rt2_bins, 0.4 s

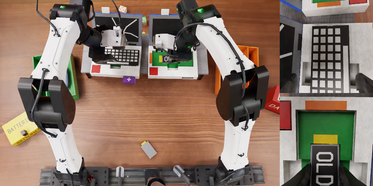R 414 -81 121, -2 33 -94, 100 -3 -3, 33. L 424 122 165, 4 -56 -83, -99 8 -10, 72. Camera 24 27 902, 31 1 -95, -2 -100 -2

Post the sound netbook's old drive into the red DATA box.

0 129 125 128 128 128 128 255 128 128 128 128 128 128 61
